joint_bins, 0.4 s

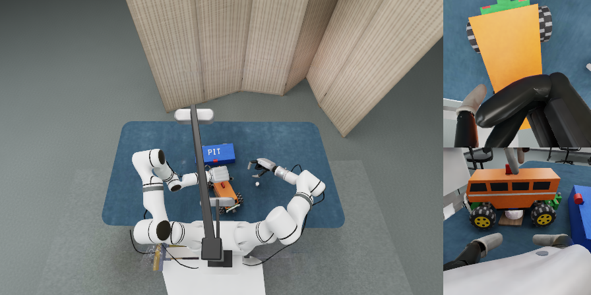R joints 43 -86 -18 -49 -101 70 67, 368 -187 116, -34 84 -43, 92 38 0, 42, tips -2 89 131, -16 126 153, -14 79 81, -30 80 71, -46 83 61. L joints -92 -76 20 -111 65 55 36, 298 -4 162, -10 -8 -99, 27 -96 5, 88, tips 4 68 142, 16 150 150, 18 80 81, 34 81 71, 54 79 71. Camera -100 -13 1288, 48 0 -88, -2 -100 -1

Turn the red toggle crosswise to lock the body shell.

128 128 128 128 128 128 128 126 128 128 128 128 128 128 128 128 128 128 128 128 128 128 128 133 127 140 159 203 142 108 132 126 139 121 131 113 128 128 128 128 128 128 128 128 128 128
